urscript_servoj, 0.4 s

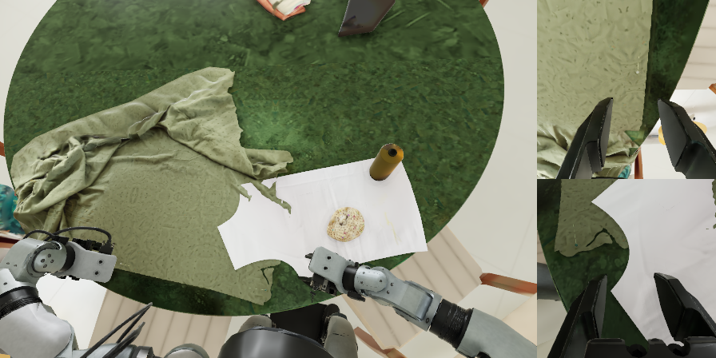R joints -64 -64 74 -27 61 19 16, 199 -3 40, 7 78 -62, 97 -19 -13, 42. L joints -99 113 -123 50 -18 -61 -62, 122 445 86, 6 -1 -100, -100 3 -6, 40. Camera 150 10 712, 33 16 -93, 20 -98 -9
servoj([-1.1109, -1.1208, 1.2877, -0.4756, 1.0650, 0.3338, 0.2745]) # right
rq_move(124) # right
servoj([-1.7223, 1.9802, -2.1469, 0.8737, -0.3084, -1.0630, -1.0806]) # left
rq_move(131) # left

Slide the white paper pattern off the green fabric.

servoj([-1.1294, -0.7237, 1.1894, -0.5499, 1.3315, 0.6457, -0.3636]) # right
rq_move(122) # right
rq_move(129) # left
